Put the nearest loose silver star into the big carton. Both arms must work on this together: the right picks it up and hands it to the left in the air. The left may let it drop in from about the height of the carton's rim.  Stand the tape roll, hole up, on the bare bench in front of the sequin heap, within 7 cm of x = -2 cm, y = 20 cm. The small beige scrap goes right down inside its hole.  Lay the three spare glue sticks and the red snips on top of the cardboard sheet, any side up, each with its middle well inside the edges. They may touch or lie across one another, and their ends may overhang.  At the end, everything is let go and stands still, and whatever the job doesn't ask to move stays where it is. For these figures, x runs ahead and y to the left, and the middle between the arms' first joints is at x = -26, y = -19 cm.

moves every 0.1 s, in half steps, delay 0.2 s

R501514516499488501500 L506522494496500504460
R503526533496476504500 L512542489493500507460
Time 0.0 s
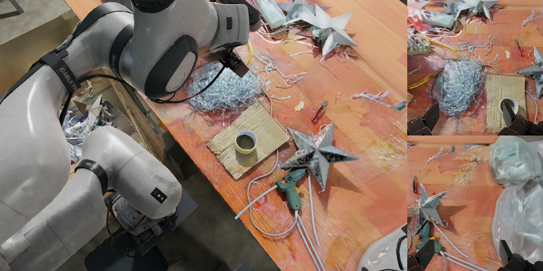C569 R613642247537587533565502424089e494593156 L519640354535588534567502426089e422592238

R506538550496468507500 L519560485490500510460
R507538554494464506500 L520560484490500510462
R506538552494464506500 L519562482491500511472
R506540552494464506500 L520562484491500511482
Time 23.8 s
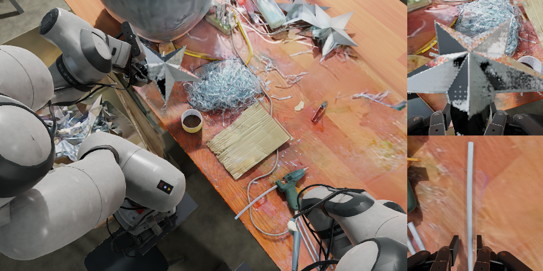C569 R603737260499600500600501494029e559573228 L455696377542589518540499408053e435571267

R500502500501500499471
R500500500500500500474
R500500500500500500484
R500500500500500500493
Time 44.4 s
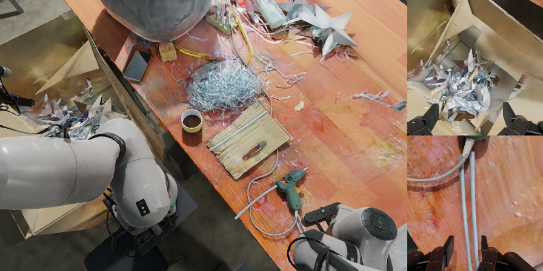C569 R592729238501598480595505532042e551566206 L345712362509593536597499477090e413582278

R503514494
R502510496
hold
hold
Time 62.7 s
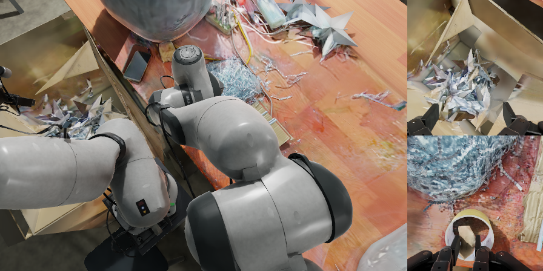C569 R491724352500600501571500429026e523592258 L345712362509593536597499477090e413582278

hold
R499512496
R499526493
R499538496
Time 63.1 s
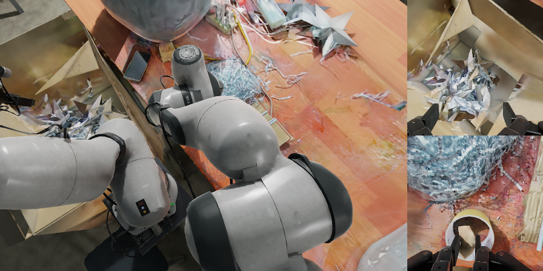C569 R491724352501600501571500429026e523593258 L345712362509593536597499477090e413582278

R499534501
R500526503
R500516503
R501514501
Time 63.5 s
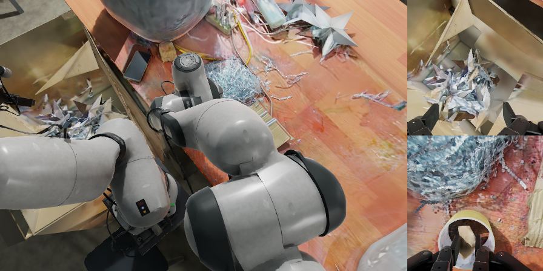C569 R490731351500600501571500429026e522595260 L345712362509593536597499477090e413582278

R501514501
R501516501
R500518503
R500510503
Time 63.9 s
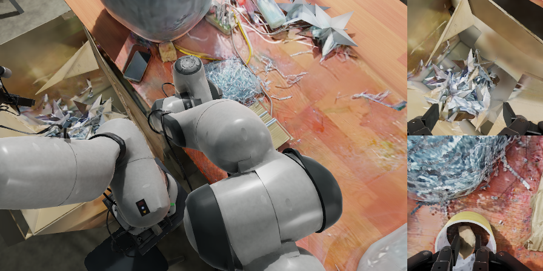C569 R491733351500600501571500429026e522596261 L345712362509593536597499477090e413582278

R500506503
R501504501
R500506500500500500514
R500504500500500500509
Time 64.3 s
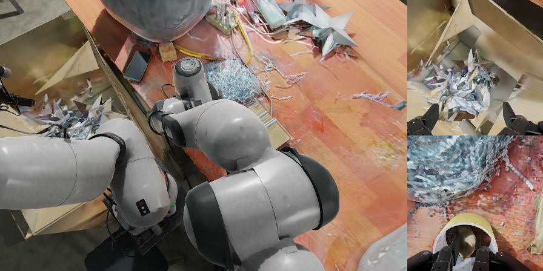C569 R490735351500600501571500429026e522597262 L345712362509593536597499477090e413582278

R501502501500500500509
hold
hold
hold
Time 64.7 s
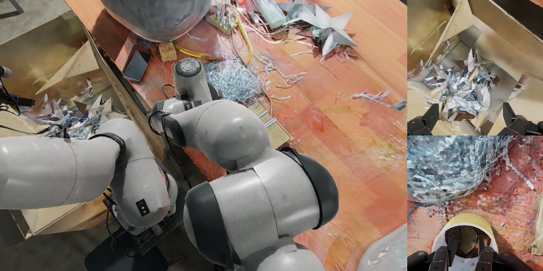C569 R491735351500600501571500429034e522597262 L345712362509593536597499477090e413582278

hold
R499480501
R500458500
R500424497
R500408494
R500402494499500501540
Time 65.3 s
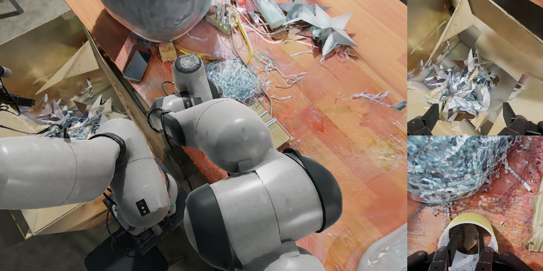C569 R491727352501600501571500429034e523594259 L345712362509593536597499477090e413582278

R500402494499500501540
R500418494500500500540
R499432496499500499540
R499470496499500499533
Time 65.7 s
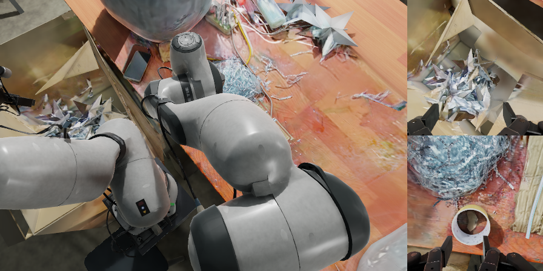C569 R491707352500600501571501429056e524586252 L345712362509593536597499477090e413582278

R500492500500500500524
R501504499500500500515
R500502500500500500506
hold
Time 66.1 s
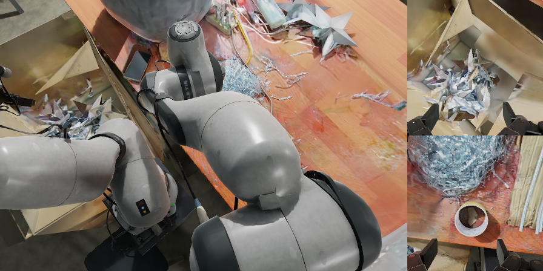C569 R490703352501600501571500430089e525584249 L345712362509593536597499477090e413582278

hold
hold
hold
hold
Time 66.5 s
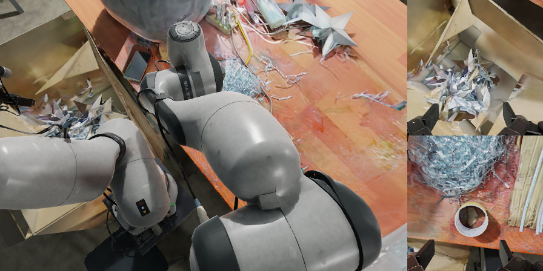C569 R490703352501600501571500430089e525584249 L345712362509593536597499477090e413582278

hold
hold
hold
hold
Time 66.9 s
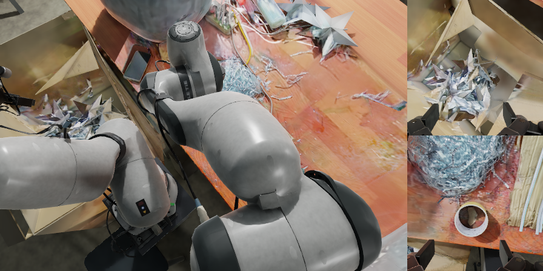C569 R490703352501600501571500430089e525584250 L345712362509593536597499477090e413582278

hold
hold
hold
hold
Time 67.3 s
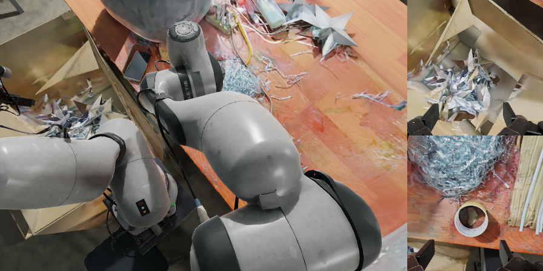C569 R490703352501600500571500430089e525584250 L345712362509593536597499477090e413582278

done
